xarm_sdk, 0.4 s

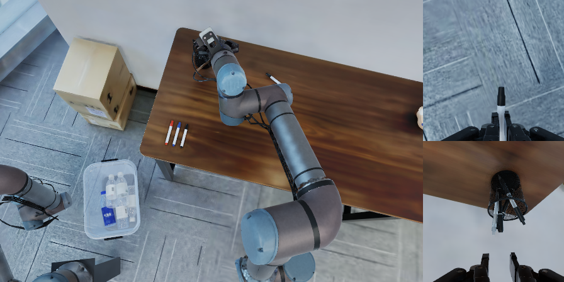R 765 -196 963, 83 4 -56, -4 100 0, 29. L 374 703 160, 1 1 -100, 76 -64 0, 9. Camera 138 -74 1854, 28 -8 -96, -10 -99 5
right.set_servo_cartesian([765.2, -195.6, 962.5, 179.9, 55.8, -177.7])
right.set_gripper_position(282)
left.set_servo_cartesian([373.8, 702.6, 159.9, -179.9, -0.6, 49.9])
left.set_gripper_position(86)

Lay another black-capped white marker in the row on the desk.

right.set_servo_cartesian([750.5, -299.3, 912.8, 180.3, 33.7, -161.4])
right.set_gripper_position(188)
left.set_servo_cartesian([380.7, 652.0, 278.3, -180.1, -0.4, 45.2])
left.set_gripper_position(0)
